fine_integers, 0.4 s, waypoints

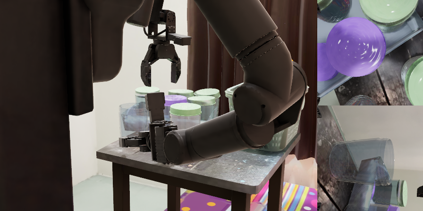R 321 77 37, 62 74 -26, 77 -64 0, 108. L 529 143 144, 0 1 -100, -95 33 0, 108. Camera -621 -570 405, 82 52 -23, 53 -85 0
32077,7656,3707,-19465,-9157,-14938,10800,52942,14286,14391,-18213,25523,108,10800

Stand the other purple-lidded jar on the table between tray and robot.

32093,7647,3715,-19474,-9159,-14922,10786,52574,10460,13982,-19213,24833,78,10774
